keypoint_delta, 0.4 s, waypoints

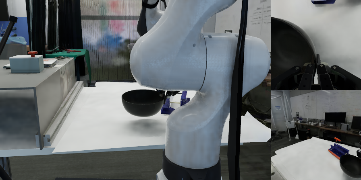R 109 257 851, -18 98 8, 95 20 -24, 5. Camera 358, 0 25 97, 100 0 0

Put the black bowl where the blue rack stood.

R404504655509503489500500490
